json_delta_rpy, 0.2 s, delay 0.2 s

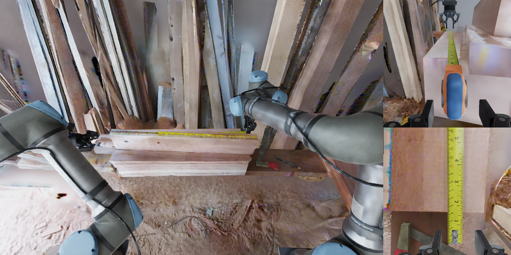R 611 -230 186, -11 -2 -99, 99 9 -11, 42. L 537 553 124, 7 -98 -16, -99 -9 11, 57. Camera -86 39 994, 65 3 -76, 4 -100 0

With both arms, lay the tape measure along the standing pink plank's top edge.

{"right": {"position": {"x": -0.5, "y": -0.2, "z": -3.3}}, "left": {"position": {"x": 0.4, "y": -4.5, "z": -0.7}, "grip": 0.64}}
